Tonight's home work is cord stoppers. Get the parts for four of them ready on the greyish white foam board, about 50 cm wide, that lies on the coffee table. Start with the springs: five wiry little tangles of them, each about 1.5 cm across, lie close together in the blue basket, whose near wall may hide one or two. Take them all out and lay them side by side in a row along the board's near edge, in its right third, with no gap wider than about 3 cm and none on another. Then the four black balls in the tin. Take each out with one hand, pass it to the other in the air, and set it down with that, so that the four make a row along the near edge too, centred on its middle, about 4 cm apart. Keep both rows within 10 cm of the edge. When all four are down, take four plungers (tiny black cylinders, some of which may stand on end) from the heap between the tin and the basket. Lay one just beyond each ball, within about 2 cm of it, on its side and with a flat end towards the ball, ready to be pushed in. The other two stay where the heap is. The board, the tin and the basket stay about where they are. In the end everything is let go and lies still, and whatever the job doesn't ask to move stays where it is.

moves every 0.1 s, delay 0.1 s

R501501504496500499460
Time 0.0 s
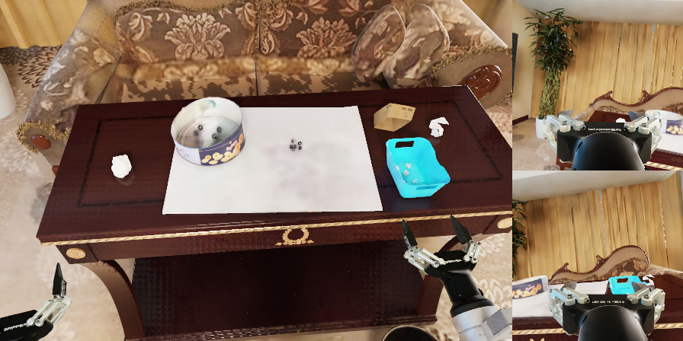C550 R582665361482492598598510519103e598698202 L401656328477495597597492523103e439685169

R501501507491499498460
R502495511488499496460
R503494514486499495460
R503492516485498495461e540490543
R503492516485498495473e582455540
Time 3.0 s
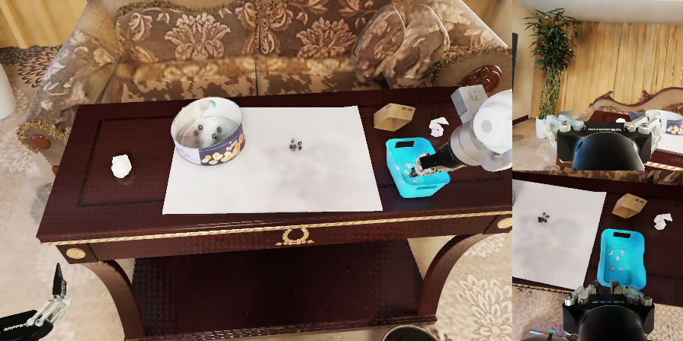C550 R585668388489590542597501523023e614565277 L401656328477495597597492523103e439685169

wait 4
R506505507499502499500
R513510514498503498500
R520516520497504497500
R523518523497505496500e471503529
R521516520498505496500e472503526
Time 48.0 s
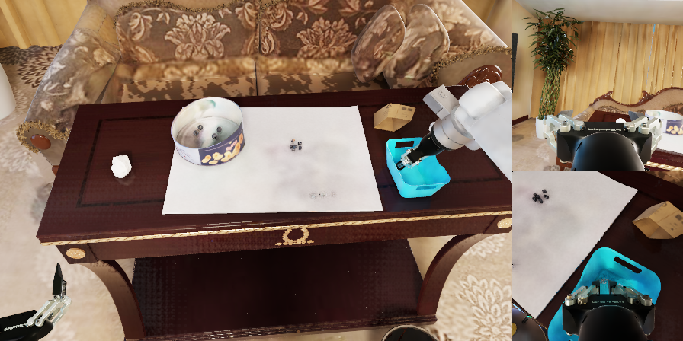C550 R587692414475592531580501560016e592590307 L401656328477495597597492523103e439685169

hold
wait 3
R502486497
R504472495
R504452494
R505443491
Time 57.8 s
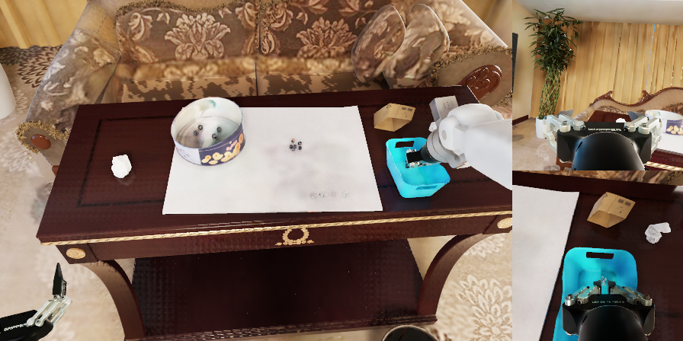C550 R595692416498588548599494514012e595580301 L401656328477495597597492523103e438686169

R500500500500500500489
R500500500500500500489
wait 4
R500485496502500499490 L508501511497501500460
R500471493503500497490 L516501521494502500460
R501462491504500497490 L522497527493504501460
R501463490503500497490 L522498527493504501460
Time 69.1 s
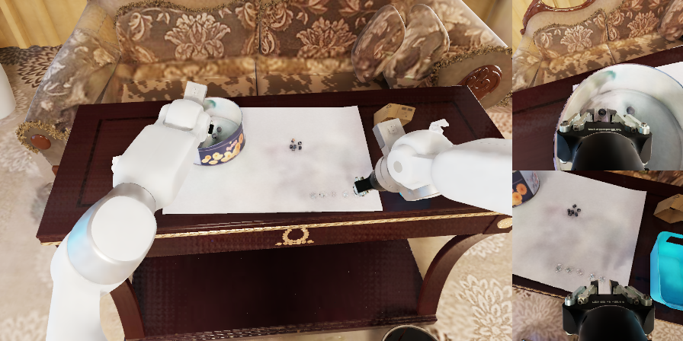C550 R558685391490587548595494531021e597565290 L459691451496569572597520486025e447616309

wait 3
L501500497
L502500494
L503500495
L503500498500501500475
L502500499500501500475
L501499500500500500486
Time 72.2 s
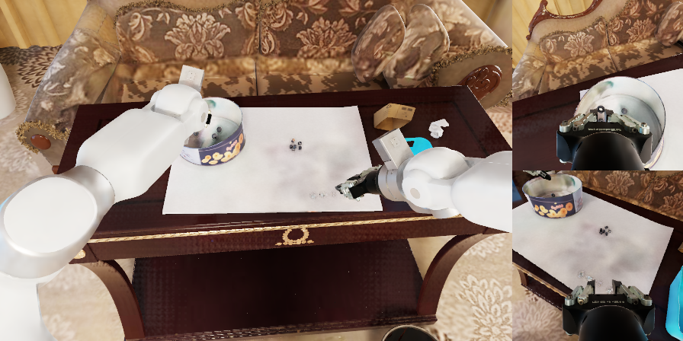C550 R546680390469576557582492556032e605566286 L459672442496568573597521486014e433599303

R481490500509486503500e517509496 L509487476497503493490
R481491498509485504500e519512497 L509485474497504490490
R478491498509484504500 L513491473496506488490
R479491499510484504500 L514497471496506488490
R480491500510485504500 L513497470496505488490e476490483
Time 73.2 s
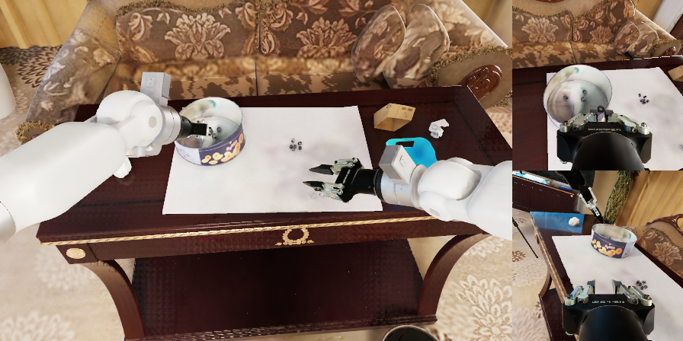C550 R524669388429550549542474587032e613576288 L472663415535569564593480471014e410590286

R480488503511485504500 L514497470496506487490
R482492503510486503500 L513497470496505488490e483501485
R480490502510485503500 L514498469496505488490e485501486
R480490503510484503500 L514498469496506488490
R481491504510485503500e502531515 L512500469496506487490
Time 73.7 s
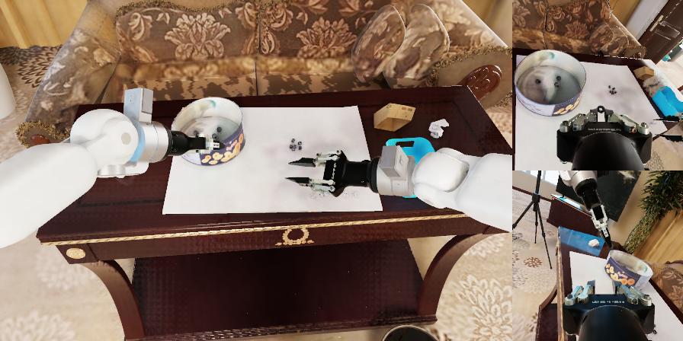C550 R513663387413537533518460590032e612584294 L480660401556561555583457463014e401592279

R481492504510485503500e504536515 L513500471496505487490
R481490505510485505500 L514501471496505488490
R478494508508490503500 L515502479497504491490
R477499508505495501500e495525512 L514505488497503493490
R479499504503496501500e500527508 L513505493498503495490e504498505
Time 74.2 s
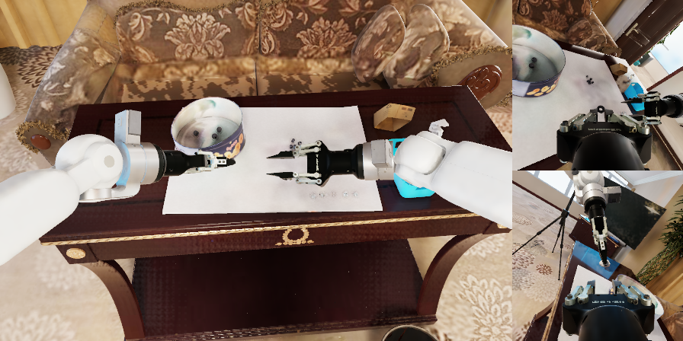C550 R502660387405529516498447585032e609596302 L487660388572551547569440460014e395596274

R486497505502498503500 L508505496499502497490e505495504
R490500505 L505505499
R490502504 L504504501
R492502504e503518502 L505504502
R493502504e506521501 L504505502
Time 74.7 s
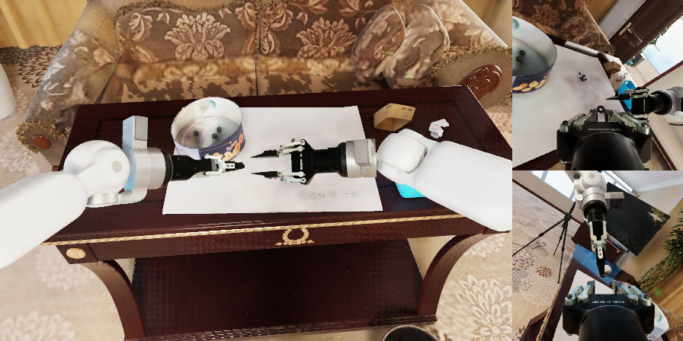C550 R494660387405527513496445583032e607603305 L492661387575548545565437459014e397596275

R495500504 L503505502
R494501503 L503504502e506494504
R494502504 L503504502e507493504
R496501503e502513501 L502503501
R499501503e504513499 L500502501
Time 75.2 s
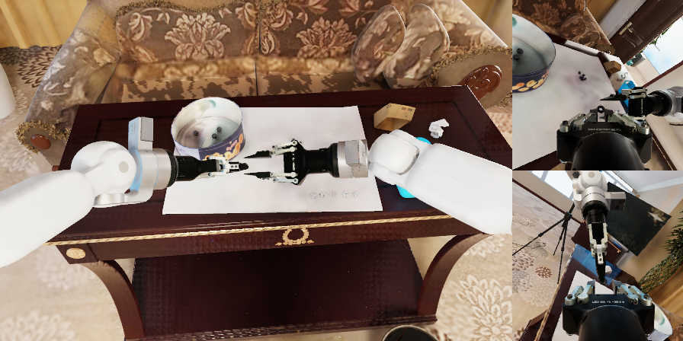C550 R491661388404527513496445583032e607608306 L493662388575548545565436459014e399595277

R502499503
R502500502
R502500502
R502500502
R502500502
R502500502
R502501501
hold
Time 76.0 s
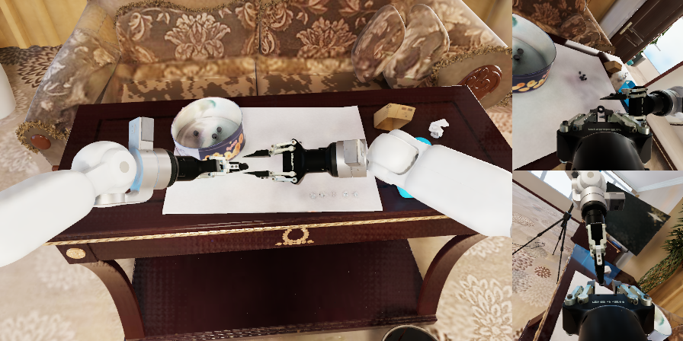C550 R491661388404526513496445583032e608611306 L493662388575548545565437459014e399594277

hold
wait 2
R499502501
R498503501
R498502501500500500469
R498500500500500500469e500505500
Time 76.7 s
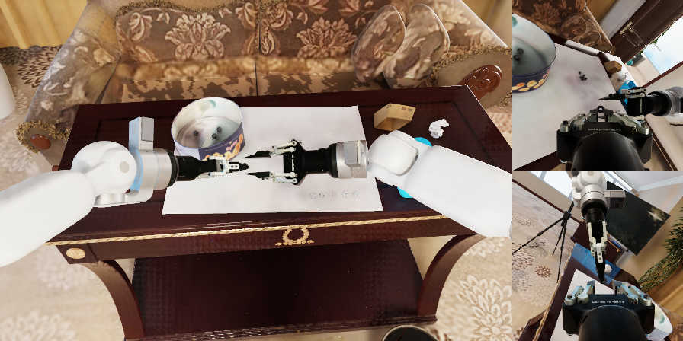C550 R491662389405526513496445583027e608612306 L493662388575548545565437459014e399594277

R499500501500500500480e501505500
R499499500500500500488
R499499500500500500488
R500499500500500500488
L501500499500500500514
L501500499500500500512
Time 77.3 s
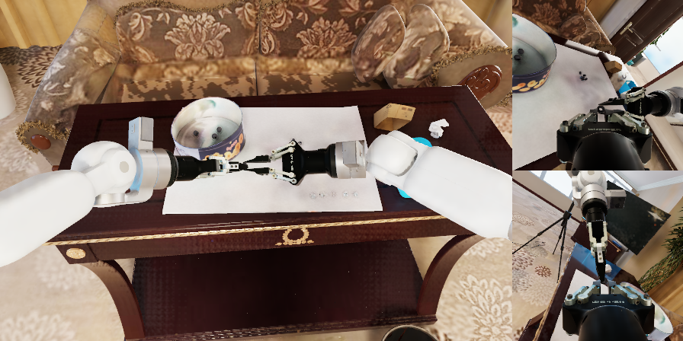C550 R490662389405527513496445583014e609613306 L493663388575548545566437459014e399594277

L501500499500500500510
hold
hold
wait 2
R506504503498501500490 L489493495
R513510506497502499490 L478486489
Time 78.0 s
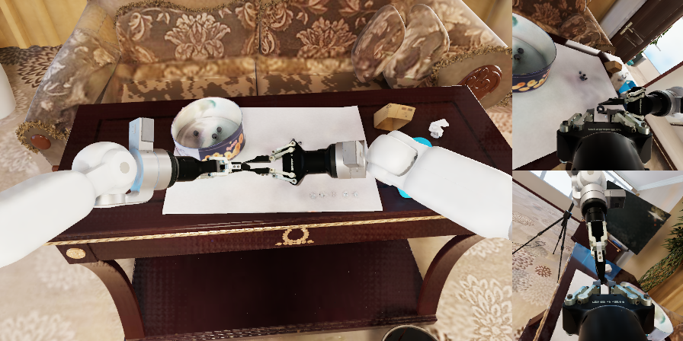C550 R491662389405527513496445584014e609613305 L493662387575548545565436459024e399594277

R513514507493506496490 L474490508501497504500
R507515504489508494490 L479498525502494508500
R500508498491506496490e506499496 L485499528502495508500
R499508498492506496490e505500497 L487500531502495508500
R499510499491506496490 L487504536502494509500
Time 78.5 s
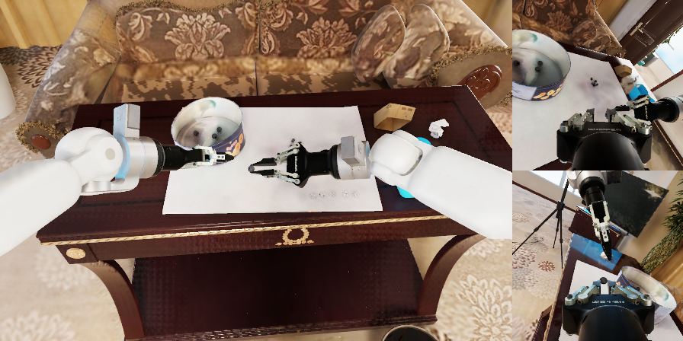C550 R494667391409536519502457590014e611611304 L483660394567554550573444462024e399591276

R497510497491506496490 L489505537503494509500
R498506498495504497490 L491504525502496506500
R499507497494504497490 L491504525501496506500
R500510500491506496490 L489506532502494508500e522495516
R499510499491506495490 L489506537503494509500
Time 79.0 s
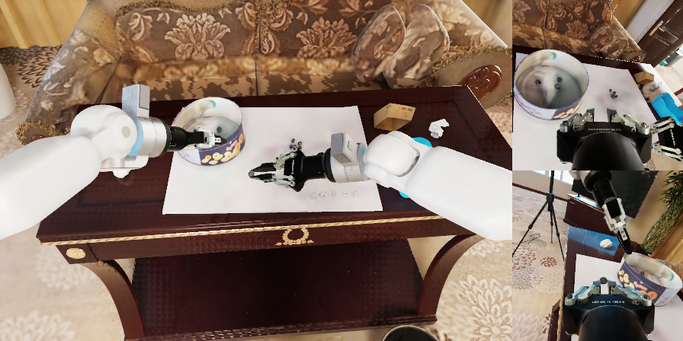C550 R494672391414545523509470595014e611610304 L479662408555561556583455467024e407589283

R498507498495503497490 L491503525502496506500
R498507498495504497490 L490503526501495506500
R500511500492506496490 L488505532501494508500
R497510498491506495490 L490505537502494509500
R498507499494504497490 L490502525502496505500
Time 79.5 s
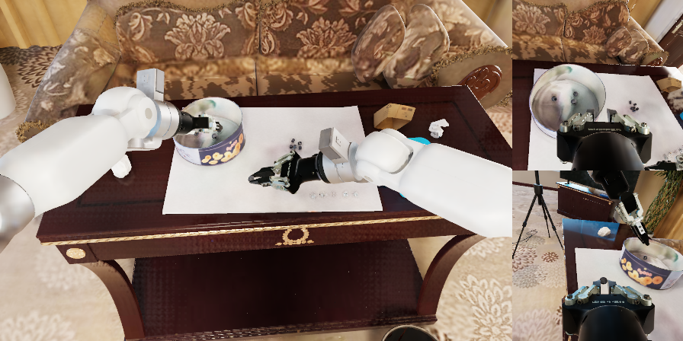C550 R494676391420555524517482597014e609607304 L475665423541567562591468474024e418589292

R498507499494504497490e496501502 L491506524502496505500
R500511500491506495490 L489512531502494508500
R497510500491507495490 L493515535502494510500
R498505501495504497490 L494507522502496506500
R498506502496503498490 L495512516
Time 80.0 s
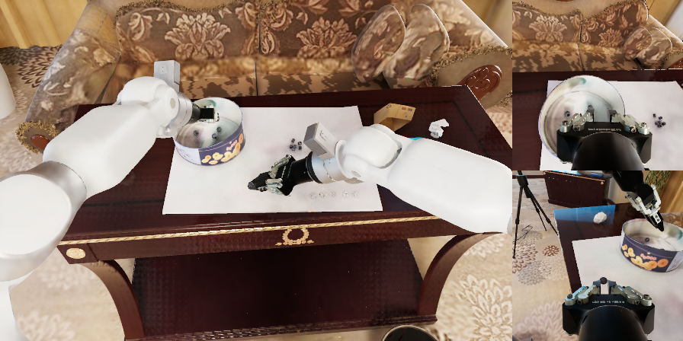C550 R494680390427564524526494596014e606606306 L472670436528570566596480480024e430595300

R498511502495504498490 L497520516
R497512501495504497490 L501526514
R498511501495503497490 L499517512
R499507502497502498490 L497509510
R499510502 L497509507
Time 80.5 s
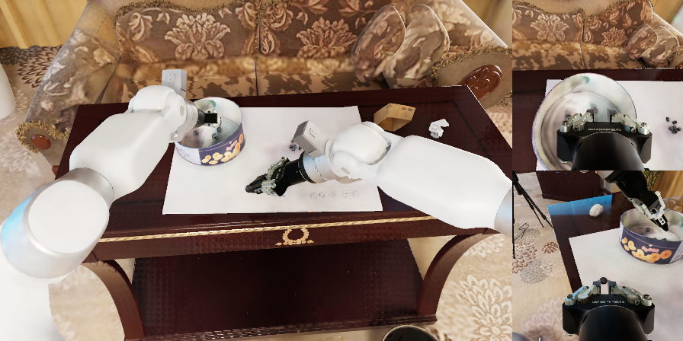C550 R492684390431569522531500595014e602606308 L472679442527569567596481481024e436603305

R498513501 L499509506
R497513501 L499508505
R498511501 L499506504
R499510502 L499506504
R499511502 L499507504
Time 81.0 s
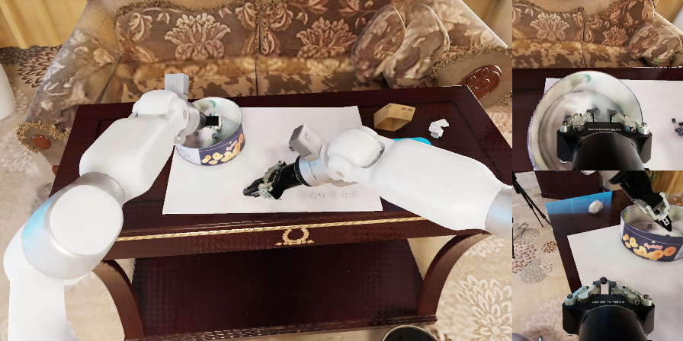C550 R491688391431569522531501595014e600608309 L472683444527569567596481481024e439607306

R499511502 L499507503
R499509501 L498504503
R500506501500501500514 L498501502
R501504501500501500512 L498500501
R500503499500500500509
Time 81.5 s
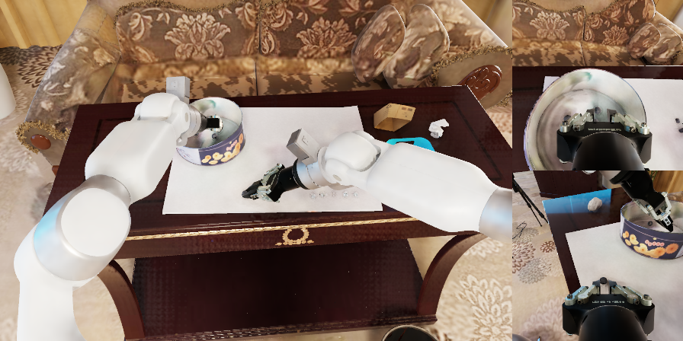C550 R490690391432569523532500595019e599609310 L473685445527569567596481482024e441609307

R500502499
R501502500 L498500501
R501502500 L498500501
R501502500
R501502500
R501502500
R501502500
R501502500
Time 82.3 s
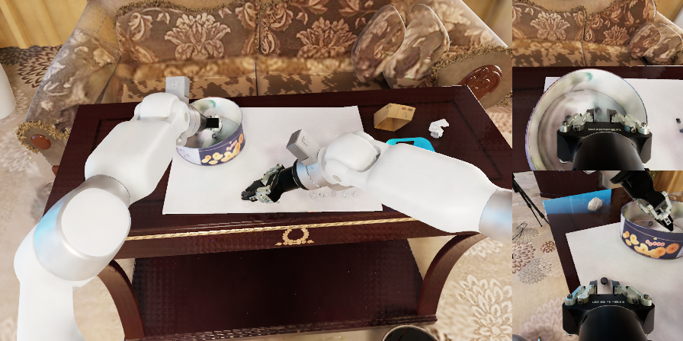C550 R490690391431569523532500595024e600609309 L472685445526569567596481482024e441609307

R501502500
hold
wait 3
R502495500 L501504502
R503492499 L501507504
R503490498 L501509503
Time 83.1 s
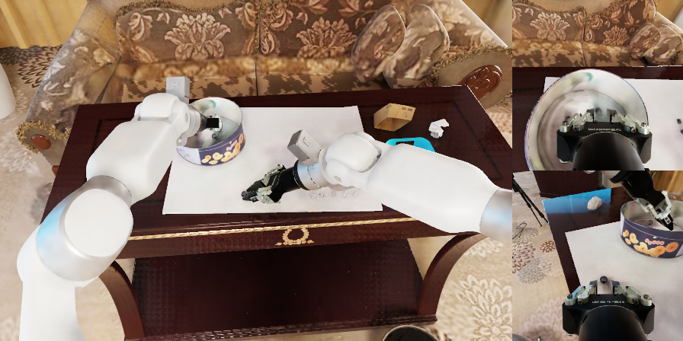C550 R491690391432569523532500595024e600609309 L473686446527569567596481481024e441610307

R501491498 L500505503
R500492498 L500504503
R500491498 L500505503
R501490497 L500506502
R501490498 L500505502
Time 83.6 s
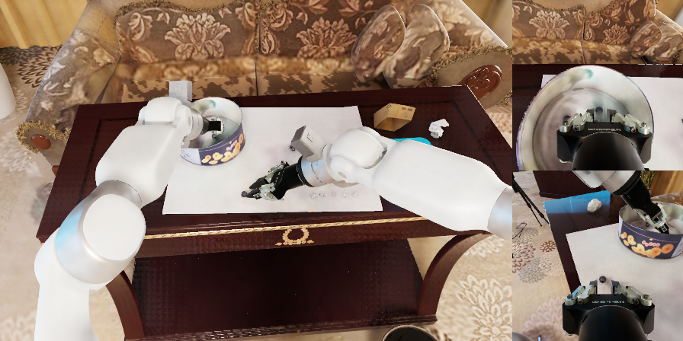C550 R493687391432570523532500595024e601607308 L473689447527569567596481481024e444614308

R499493498 L500503502500500500475
R498495498 L499501501500500500475
R498497498 L499500500500500500485
R498497499 L499500500500500500487
R498497499 L499499500500500500487
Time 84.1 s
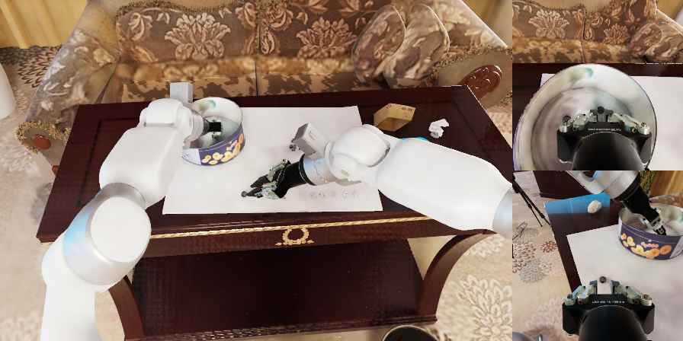C550 R493686390432569523532500595024e602607308 L473690448527569567596481481013e446616309

R498497499 L499499500500500500487
R498497500
R499498500
hold
hold
hold
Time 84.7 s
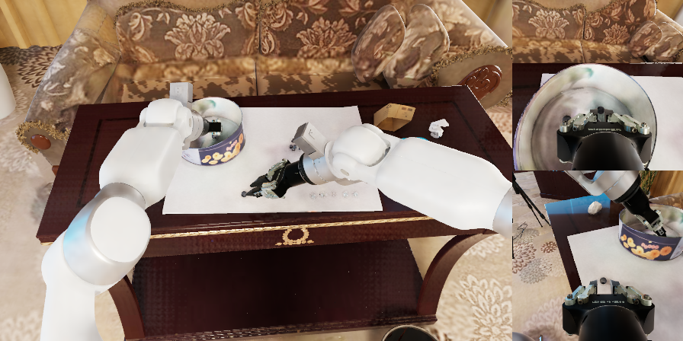C550 R493685390432569523532500595024e603606308 L473690448527569567596481481013e445615309

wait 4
R501495499503497502508 L498487495
R503490499507495504508 L495474489
R507488499509494504506 L495465487
R505488497509494504500 L500469484
R505488496508494504500 L501471483
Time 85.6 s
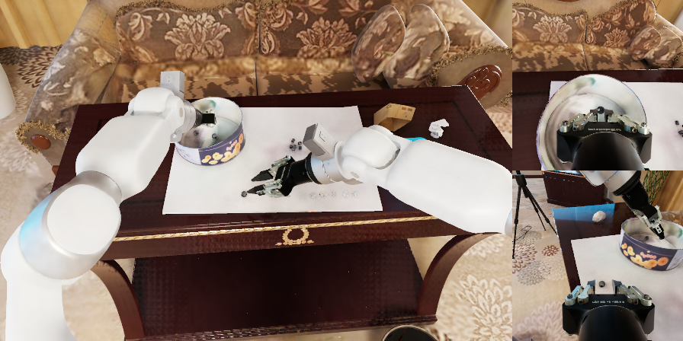C550 R494681390426563524525492597032e606607306 L470679444526569568597482482013e437605305

R504493497505496503500 L501480489
R504493498506495503500 L503484483499502497490e480487490
R504490497508493504500 L506485474498503495490
R506490497509494504500 L505477471499504493490
R504495498505497502500 L507487481499503496490
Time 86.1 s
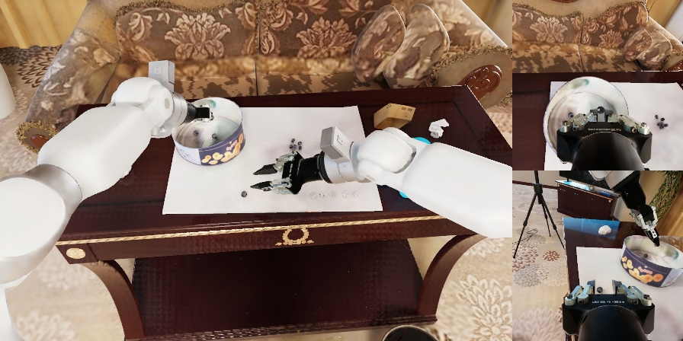C550 R496674389419554524516480597032e611607303 L470668435531568566595477479013e427595299

R503494497505496503500 L509496478498504495490
R503490497508494504500 L513497469498505492490
R507491498508494504500 L510493465498505490490
R505495498505496503500e507509496 L511497475498504493490
R505494499505496503500e507510497 L512497475498505494490
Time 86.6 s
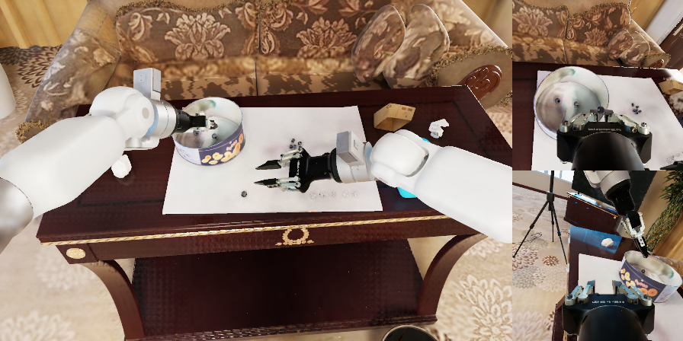C550 R497669388414546522508470595032e615609301 L474664421543565562590465473013e415591290

R505490498507495504500 L513495469498506492490
R507489500509494504500 L511494465498506491490
R505494500506496503500 L509498476499504494490
R504496501505497503500 L510497476499504494490
R502494499507495504500 L512494470498505492490e486497486
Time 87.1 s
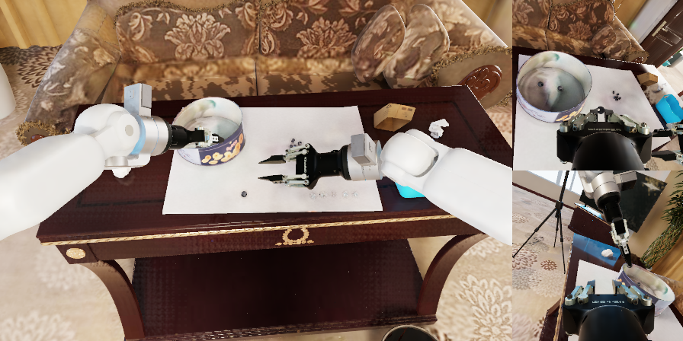C550 R499664388409537519502459591032e617612300 L479663408556561556582454467013e407590284

R504493500509494504500 L512494465498505491490e483499483
R504497500506496502500 L509497476499504494490
R497498502504497502500 L510500478498504493490
R492497501504497502500 L511498477498505492490
R491498501504497502500 L510500477498505493490
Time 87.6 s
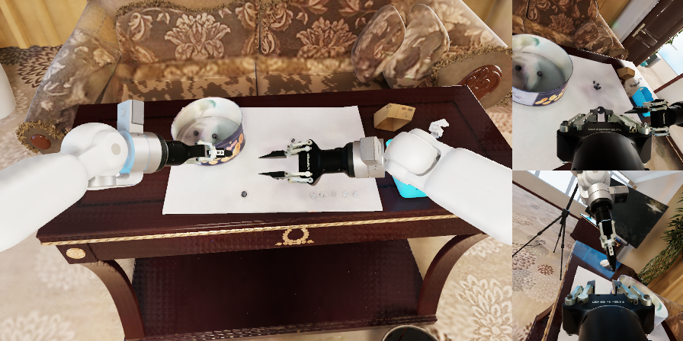C550 R498660387406529515498449586032e616615301 L485660394569553550572442462013e400591277

R493498501504497502500e497512503 L509500481499504494490
R496500502503498501500e499513502 L508500486499502496490
R493502501 L508503494e503496501
R491503502 L510503499e507494505
R491504501 L509504500
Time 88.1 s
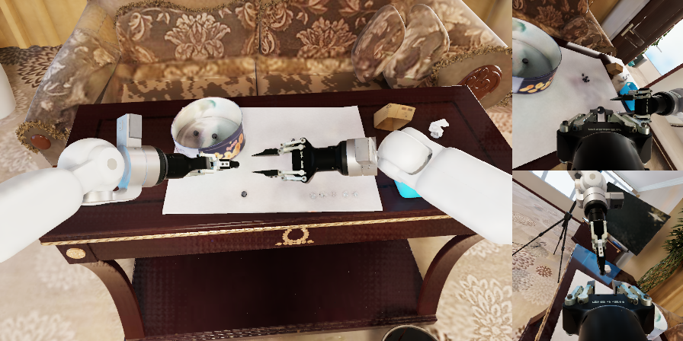C550 R494659388404527513496444583032e614618303 L489660388574549546566437460013e398592275

R493504502 L507504501
R494504502 L507505501
R493504502e498510502 L508505501
R494504502e498511502 L508504501
R496503501 L506502500
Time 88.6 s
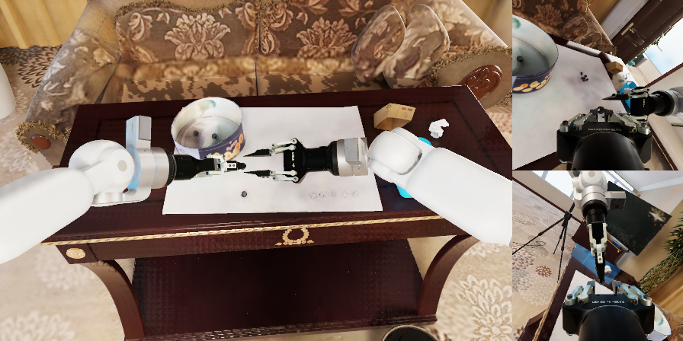C550 R491660388405527513496444583032e612620304 L492662388574549546566437460013e400591277

R498502500 L503501500
R500502500 Le504496502
R500502500 Le504496502
R500502500
R500502500
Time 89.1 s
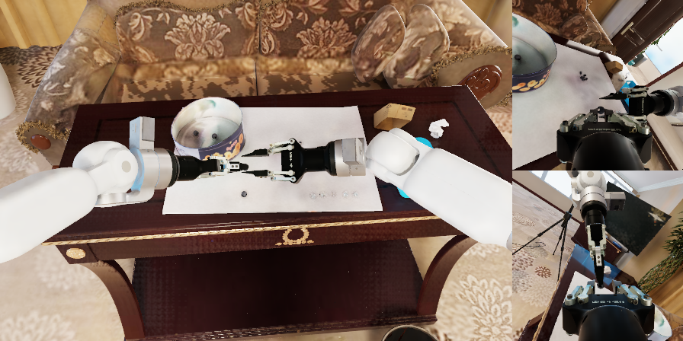C550 R490660389404526513496444583032e611621305 L493663388574549546566437460013e401591278

R500502500
R501502500
R501502500
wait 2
R502504500
R504507500
R504505500500501500469
R503503501499501500469
R501501499499500500479
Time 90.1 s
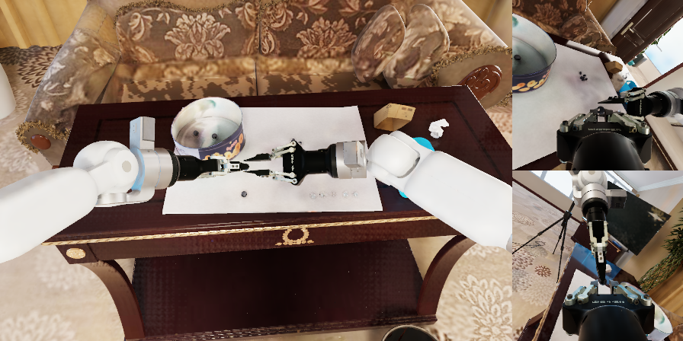C550 R491662389404526513496444583018e612622304 L494662388574549546566437460013e401590278

R500501500500500500488
R500501500500500500488
R500501500500500500488
L499501500500501500514
L499501500500501500512
L500501500500500500510
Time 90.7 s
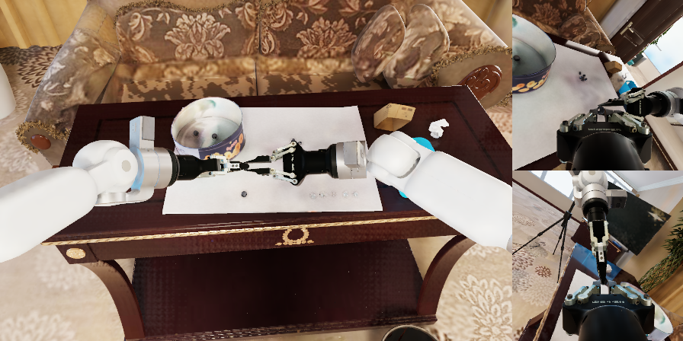C550 R491662389404526513496445583014e612622304 L493662389575548545566437459018e401590278

hold
hold
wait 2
R506504503498501499490 L489494494
R512508506496503498490 L476486489
R513512505491507496490 L471487504501495505500
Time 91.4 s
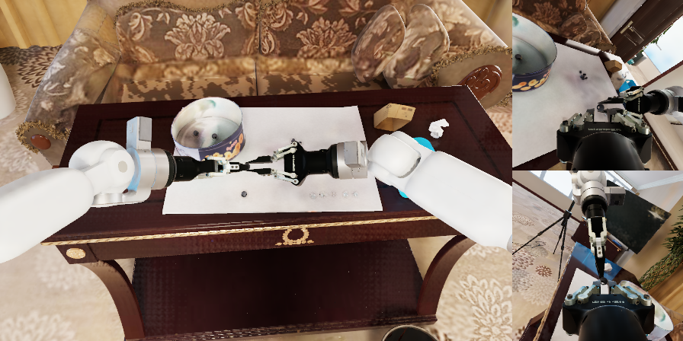C550 R492663389405528514497446584014e612622304 L491661387575549545566437459024e401590277

R511514502487510494490 L476495519502491511500
R506510498486509493490 L484500526502491514500
R505509496487508494490e506496495 L486503531502491515500
R503505497492505496490e505500496 L491502523502494510500
R503506497492506497490 L490500523502494510500
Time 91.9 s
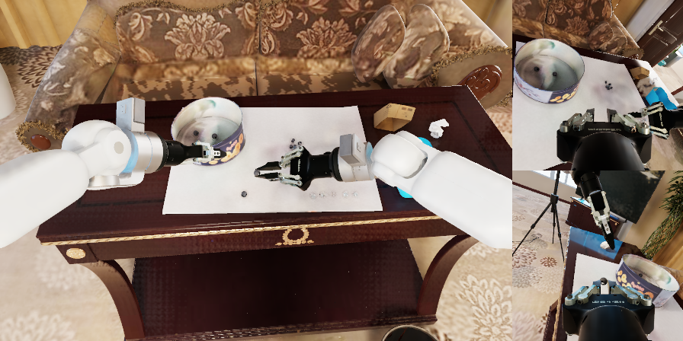C550 R497671391412542521506465594014e615619302 L480661397556561555582453469024e403584276

R505510497489508495490 L484503530502491513500
R504505497492505496490 L492499523502494509500
R504504499492506496490 L490501524502493509500
R505510499489508494490 L483504531503490513500
R502506498492505496490 L492502522502494510500
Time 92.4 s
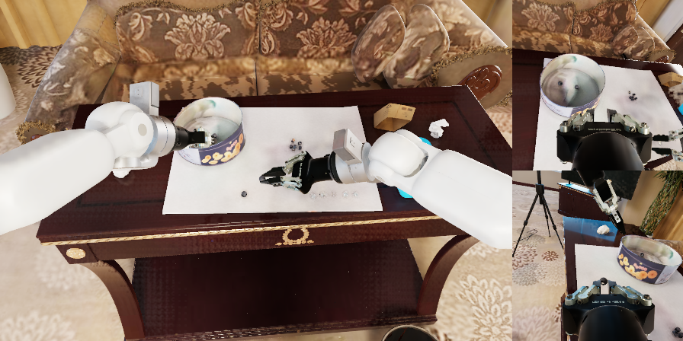C550 R501676391420554524517481597014e616617302 L472663409535569563594471481024e412580282

R500505498492506496490 L490502523501494510500e515506514
R504510499489509495490 L483505530502490513500e520510519
R500505498492505496490 L493502523502493509500
R499509499493504496490 L493501523502494509500
R501515501491507496490 L485502531502491513500
